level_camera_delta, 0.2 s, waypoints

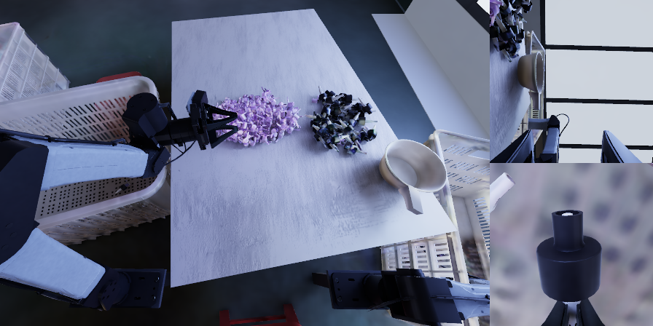R 686 937 -69, 6 100 0, 19 -1 -98, 7. L -31 375 305, 98 1 21, 1 -100 2, 45. Camera 572, 0 89 46, 100 0 0

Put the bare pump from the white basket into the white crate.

R496503496500502500493 L500500500500499500501
